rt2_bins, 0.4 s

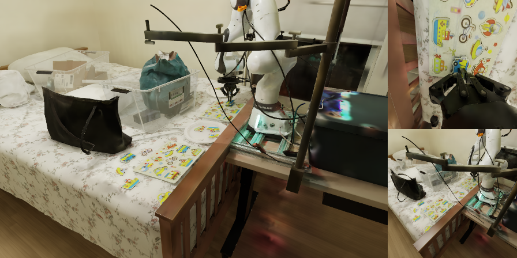R 304 -332 46, -6 -1 -100, 99 14 -6, 11. Camera -228 1201 718, 41 -77 -49, -88 -47 0

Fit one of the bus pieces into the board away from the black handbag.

0 128 128 124 128 128 128 254
